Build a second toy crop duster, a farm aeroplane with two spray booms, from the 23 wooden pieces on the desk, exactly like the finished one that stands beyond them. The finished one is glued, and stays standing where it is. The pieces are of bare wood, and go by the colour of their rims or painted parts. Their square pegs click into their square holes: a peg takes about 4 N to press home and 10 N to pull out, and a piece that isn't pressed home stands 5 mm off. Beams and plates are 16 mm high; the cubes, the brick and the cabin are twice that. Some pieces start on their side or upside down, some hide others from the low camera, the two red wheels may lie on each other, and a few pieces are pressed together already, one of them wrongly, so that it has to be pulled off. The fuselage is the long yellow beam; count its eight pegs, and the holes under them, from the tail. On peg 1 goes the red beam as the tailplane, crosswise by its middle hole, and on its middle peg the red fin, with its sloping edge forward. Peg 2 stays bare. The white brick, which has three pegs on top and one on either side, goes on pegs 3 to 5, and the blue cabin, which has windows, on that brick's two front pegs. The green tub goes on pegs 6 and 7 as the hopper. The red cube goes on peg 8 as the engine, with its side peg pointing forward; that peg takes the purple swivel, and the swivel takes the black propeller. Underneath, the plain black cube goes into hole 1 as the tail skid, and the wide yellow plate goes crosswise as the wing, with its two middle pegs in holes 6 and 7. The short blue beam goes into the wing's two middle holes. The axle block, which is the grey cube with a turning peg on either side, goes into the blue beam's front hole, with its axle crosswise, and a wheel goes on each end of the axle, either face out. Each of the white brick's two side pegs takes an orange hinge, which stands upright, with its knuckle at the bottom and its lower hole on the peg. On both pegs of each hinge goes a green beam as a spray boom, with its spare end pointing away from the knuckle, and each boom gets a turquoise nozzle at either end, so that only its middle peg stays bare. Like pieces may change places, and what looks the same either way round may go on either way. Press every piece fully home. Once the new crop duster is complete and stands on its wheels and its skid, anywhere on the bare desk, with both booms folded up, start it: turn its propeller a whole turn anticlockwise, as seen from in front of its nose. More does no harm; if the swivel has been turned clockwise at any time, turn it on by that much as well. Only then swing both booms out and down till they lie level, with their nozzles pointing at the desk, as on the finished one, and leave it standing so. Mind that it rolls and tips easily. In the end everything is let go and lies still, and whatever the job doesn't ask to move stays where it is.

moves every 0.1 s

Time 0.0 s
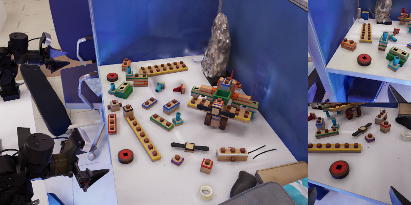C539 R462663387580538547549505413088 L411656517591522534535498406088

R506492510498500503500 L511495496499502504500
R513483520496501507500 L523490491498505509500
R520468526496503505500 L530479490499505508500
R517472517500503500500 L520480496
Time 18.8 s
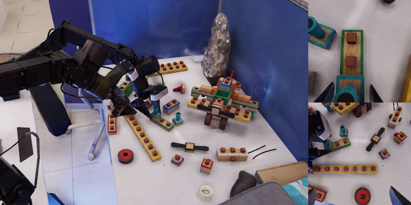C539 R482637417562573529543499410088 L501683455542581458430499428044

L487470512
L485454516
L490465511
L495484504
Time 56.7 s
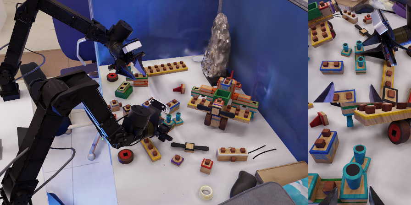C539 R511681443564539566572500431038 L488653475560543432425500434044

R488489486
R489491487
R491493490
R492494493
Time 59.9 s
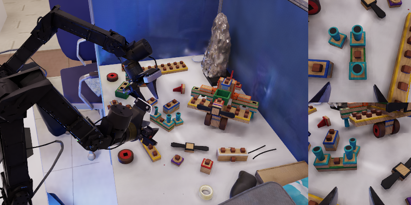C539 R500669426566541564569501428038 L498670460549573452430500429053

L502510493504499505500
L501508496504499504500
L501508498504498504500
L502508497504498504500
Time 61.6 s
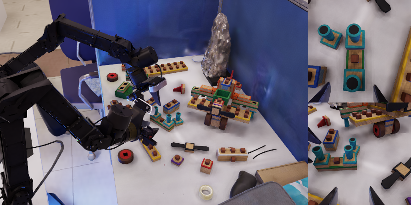C539 R500669426566541564569501428038 L501677456544580458431500428053

L507519492
L507514493
L508508494
L507507495
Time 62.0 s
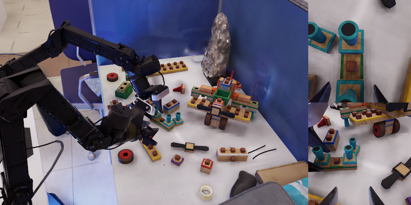C539 R500669426566541564569501428038 L503683453543580458431500428053

L506507496
L505506497
L505505497
L505505497
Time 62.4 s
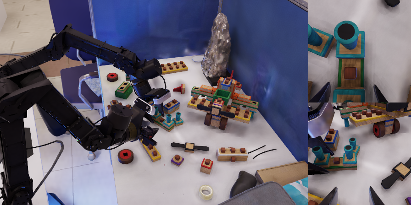C539 R500669426566541564569501428038 L504686452543580458431500428053

L505505497
L503504498
L502501499500499500492
L502499499500500499492
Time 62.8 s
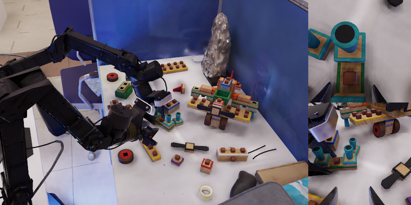C539 R500669426566541564569501428038 L505687451543580459431500428049

L501499500500500499495
hold
hold
L501498500
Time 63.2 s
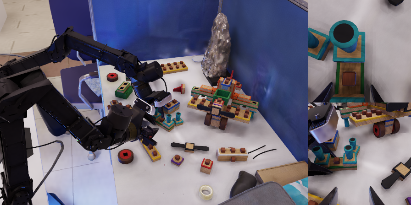C539 R500669426566541564569501428038 L505688451543580459431500427046

L501498500500500499460
L501498500500500500460
L500498500500500500468
L500499500500500500470
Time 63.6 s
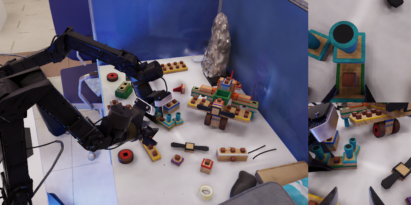C539 R500669426566541564569501428038 L505688451544580459431500427031

L500500500500500500470
L500499500500500500470
L501499500
hold
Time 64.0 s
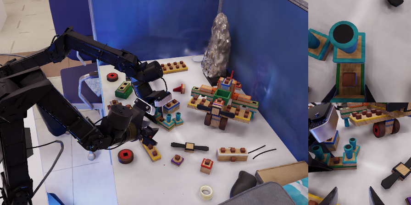C539 R500669426566541564569501428038 L505687451544580459431500427031

hold
L499502500
L499502500
L499502500
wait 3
R495494487500502499500 L499491500
R489489474500504499500 L499481500
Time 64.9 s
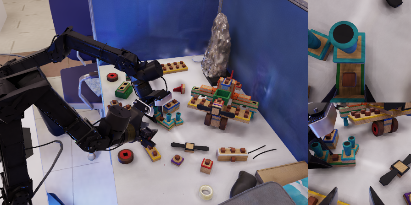C539 R498668423567540563568501427038 L505686452543580459431500427031

R487485467500505498500 L500472499
R487486467500505499500 L500471495503504497490
R486488466499505500500 L498474492505507495490
R486488466499504500500 L496478490507509494490
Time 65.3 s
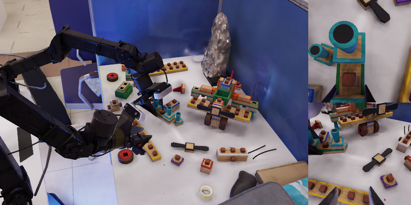C539 R494661410573538557562500422038 L505678450544580460428504431031

R485489467499504500500 L496481490508510494490
R485490468499504500500 L499478490508511492490
R485491468499504500500 L499480490508511491490
R484491468499504500500 L497487490508511492490
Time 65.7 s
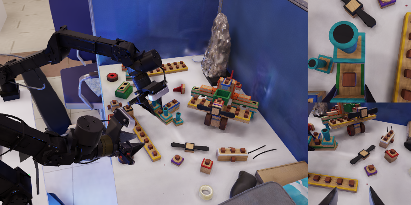C539 R489656397578535552556498417038 L504673446544581462420516442031

R484491468499503501500 L498486490508511492490
R484491468499503501500 L500483490508511490490
R483493468499503501500 L500483490508511490490
R483493469499503501500 L500485489509511491490
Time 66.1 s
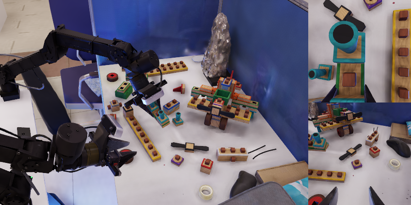C539 R484650384582533546550497413038 L503670442546581463415528455031

R483493469500503502500 L501486489509511491490
R483493469500503502500 L500489489508511491490
R483491470500503501500 L498496490509511493490
R484489471500502501500 L499493491509511492490
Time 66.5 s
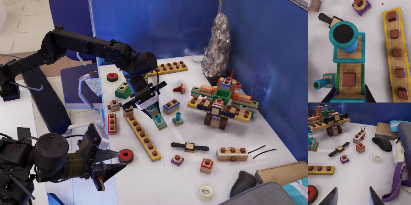C539 R478645370586532540543497410038 L502669438548581465413539471031

R484488471500502500500 L500489490508511491490
R483488472500502500500 L500491489508511491490
R483488473500501500500 L500489489508511490490
R488493486 L500488486510513489490
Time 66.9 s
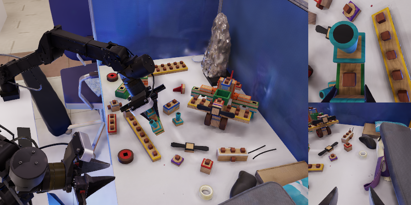C539 R474641358589532534537496407038 L501669434550580467413549488031

R494498500501497501500 L500488484511514488490
R497500505 L499488483512515488490
R499499503 L499489483513516488490
R499499503 L500490484513516487490
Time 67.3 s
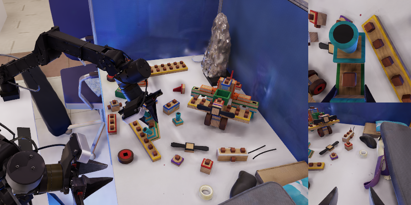C539 R473641357588532535538497407038 L500668428552579468419557510031

R499499503 L500490485513515487490
R499499503 L500490484513515488490
R499499502 L500489483513515488490
L500490483513516488490
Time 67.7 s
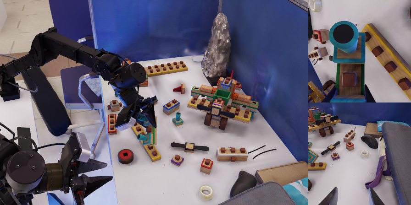C539 R472640358588532536539497408038 L498667421557577470433564537031

L499494483514515488490
L499496484514515488490
L498496483515515489490
L499493483514515489490
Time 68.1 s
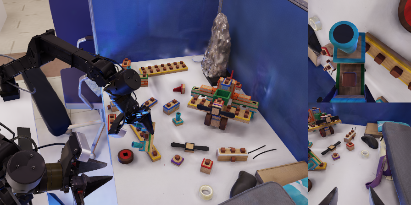C539 R472640358588532536539497408038 L497666415560575472451563560031

L500494483514515488490
L499498483515514489490
L499499483515514489490
L499498483515514489490
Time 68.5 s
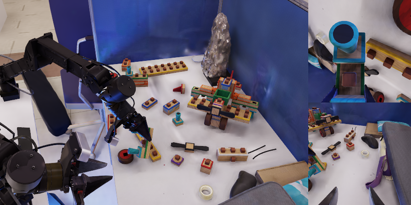C539 R472640358588532536539497408038 L495667408564572473471555578031

L500496483515514489490
L500497483515514489490
L499498483515514489490
L499498482516514489490
